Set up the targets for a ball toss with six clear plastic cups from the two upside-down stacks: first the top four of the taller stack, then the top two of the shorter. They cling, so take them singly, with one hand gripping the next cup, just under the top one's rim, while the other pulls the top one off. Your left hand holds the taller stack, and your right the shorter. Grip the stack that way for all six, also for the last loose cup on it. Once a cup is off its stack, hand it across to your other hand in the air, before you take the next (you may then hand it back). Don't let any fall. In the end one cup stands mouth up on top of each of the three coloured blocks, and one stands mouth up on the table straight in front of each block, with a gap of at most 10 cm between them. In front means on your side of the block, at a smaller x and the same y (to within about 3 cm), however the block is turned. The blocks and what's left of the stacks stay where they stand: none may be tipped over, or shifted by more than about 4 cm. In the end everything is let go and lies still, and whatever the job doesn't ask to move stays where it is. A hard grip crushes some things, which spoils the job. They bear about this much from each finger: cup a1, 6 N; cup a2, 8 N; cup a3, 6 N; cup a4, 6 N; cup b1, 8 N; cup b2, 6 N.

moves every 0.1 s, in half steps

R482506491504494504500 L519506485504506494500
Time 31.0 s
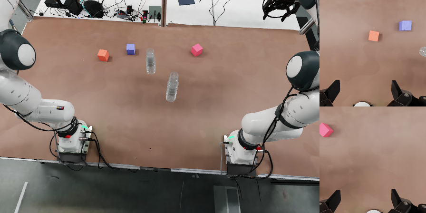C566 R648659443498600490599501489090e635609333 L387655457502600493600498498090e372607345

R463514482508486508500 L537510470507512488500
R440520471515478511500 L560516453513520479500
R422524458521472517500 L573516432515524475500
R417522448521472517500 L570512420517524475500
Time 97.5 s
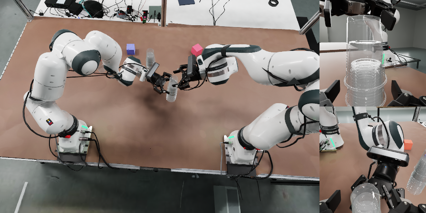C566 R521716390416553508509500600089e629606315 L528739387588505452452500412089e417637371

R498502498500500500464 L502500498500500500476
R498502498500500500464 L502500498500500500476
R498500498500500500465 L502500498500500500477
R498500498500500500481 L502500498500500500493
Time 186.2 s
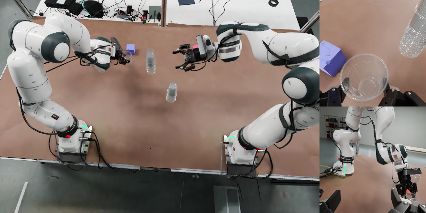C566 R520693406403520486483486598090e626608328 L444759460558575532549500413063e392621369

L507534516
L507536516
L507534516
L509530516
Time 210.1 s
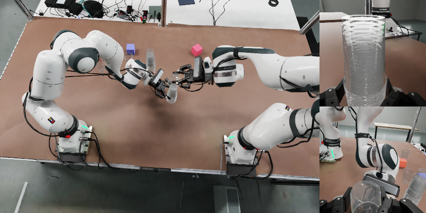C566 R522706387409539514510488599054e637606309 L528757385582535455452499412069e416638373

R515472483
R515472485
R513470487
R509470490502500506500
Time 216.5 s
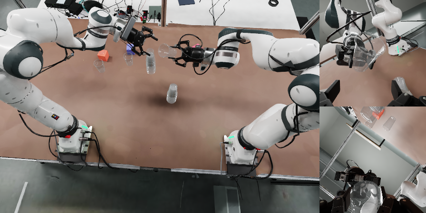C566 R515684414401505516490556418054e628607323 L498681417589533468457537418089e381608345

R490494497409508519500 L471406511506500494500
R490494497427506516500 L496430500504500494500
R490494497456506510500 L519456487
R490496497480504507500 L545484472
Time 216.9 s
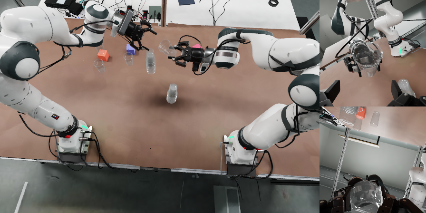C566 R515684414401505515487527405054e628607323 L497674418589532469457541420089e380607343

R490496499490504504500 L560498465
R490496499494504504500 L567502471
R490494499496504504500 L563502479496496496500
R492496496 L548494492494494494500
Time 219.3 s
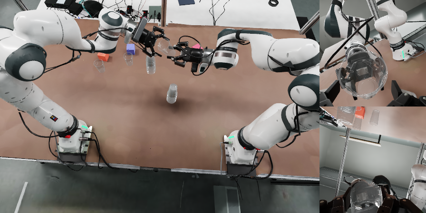C566 R514684414402504517484523404054e627607323 L514677411590531469458540418089e385609345

hold
hold
L500500498500500500472
L498500498500500500472
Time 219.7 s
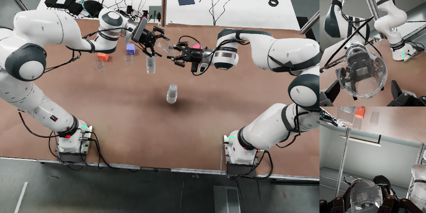C566 R514684414402504517484523404054e627607323 L514677411590531469458540419081e385609345

L498500500500500500473
L498500500500500500490
hold
hold
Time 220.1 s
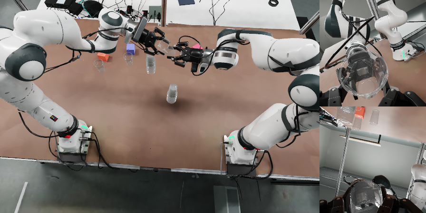C566 R514684413401504517484523404054e628607323 L514676412590531469458540418062e385609345

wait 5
L494494496
L490488497
L486482497
L482476495
R500500500500500500536 L466468498
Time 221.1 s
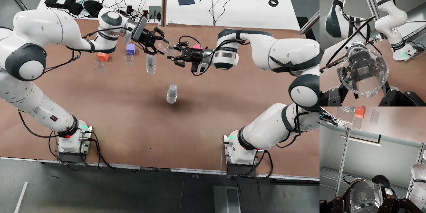C566 R514683413401503517484523404055e628607323 L513676412590530469458540418062e385608345

R500500500500500500536 L452462502
R518502497500500500534 L431466519498498504500
R536500494500500500522 L416478532498496508500
R554498491500500500510 L410500543497494514500
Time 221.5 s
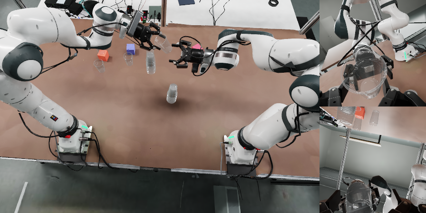C566 R515684413402504518484523404090e629606322 L507672417591530471460540417062e383608344

R568494489 L412516548495492516500
R573492484 L419526552493490518500
R559490485 L438524535495494516500
R551490483 L442526537493494516500
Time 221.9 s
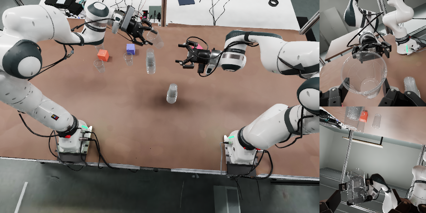C566 R524684413402505520482524405089e633606319 L497674427591534476463536414062e381608345

R545492482500494504500 L442530543493492516500
R545494484498494502500 L437534555493490518500
R537494486498494502500 L446532549495494516500
R527492489520494499500 L449536555493492516500
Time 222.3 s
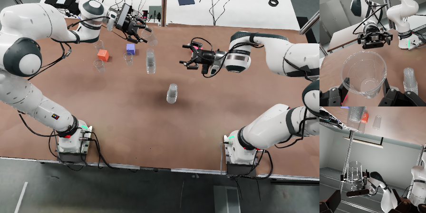C566 R529684412402505520482525405089e636606316 L489677434590538480467531411062e380608346

R515490489542492496500 L451540561493492516500
R510492492562490491500 L445544569493490518500
R508496492554490491500 L455538560495492516500
R508496494562492489500 L455542564493492518500
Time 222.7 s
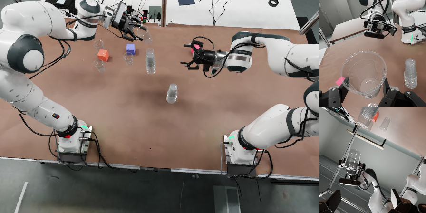C566 R530683411402504520485549414089e637606315 L481682442589543483470526408062e380609349

R506496494572492488500 L455548566493492518500
R506496494585490486500 L450554573493490520500
R504496494570490489500 L459546562495492516500
R504496492572490488500 L457550562495492516500
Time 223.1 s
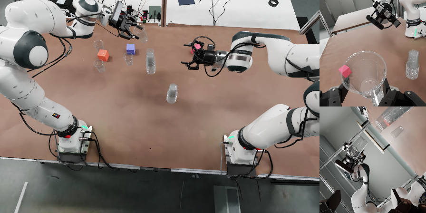C566 R531683411402504520491579439089e637606315 L475688450587547486474522406062e381610354

R504496492577490486500 L457556562493490518500
R504498492585490484500 L451562569493488520500
R504498492570492489500 L459552558495490518500
R504496494571492486500 L459556556495492516500
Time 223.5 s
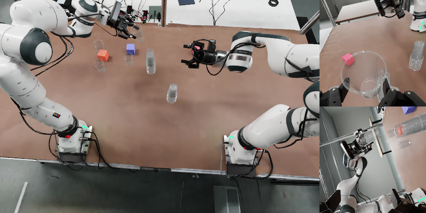C566 R531683411402504520499596473089e637606315 L469696458585552490478517404062e382613359

R502496494577490486500 L459560558493490518500
R502496494585490484500 L455568562493490518500
R504496494570492489500 L461558554493492516500
R504496494571492486500 L461562554493492516500
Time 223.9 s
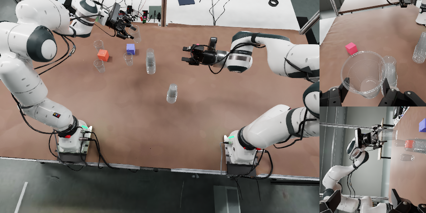C566 R531683411402504520507599512089e637606315 L464704465582556493483513402062e383615364

R504496494577492486500 L459566558493490518500
R504496494585490484500 L455572562493488518500
R504496494570492489500 L463560552495492516500
R504496494571492486500 L461562552495492516500
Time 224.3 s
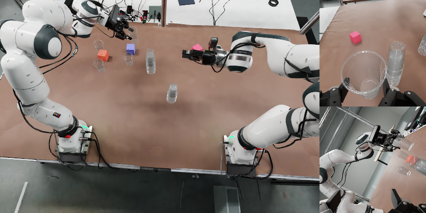C566 R531683411402504520514586549089e636606314 L458713472579561496488509401062e384618369

R502496494577492486500 L459566556493490518500
R502494494585492484500 L455572562493488518500
R504494494570492489500 L463560552495492516500
R504494494572492488500e490500493 L461562554495492516500
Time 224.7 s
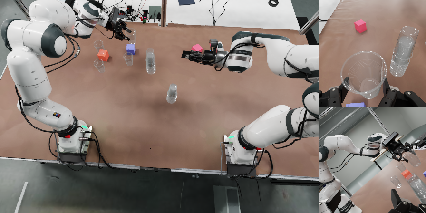C566 R531683411402504519518559578089e636606314 L453722478576565499493506400062e386622374

R504496496573492486500e490500491 L459562554493492516500
R504496494573492486500 L459562554493490516500
R504494494566492489500 L461558552493492514500
R504494494548494494500 L470544540495494512500
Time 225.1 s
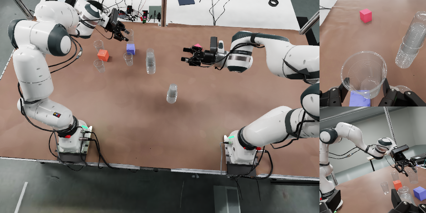C566 R531683411402505519520527594089e635606313 L448730484572569500498503400062e387627379

R504492494542494496500 L476536535497496512500
R504492494540494496500 L478530531497496512500
R502492494538494496500 L477526529497496510500
R502492494534494496500 L477524527497496510500
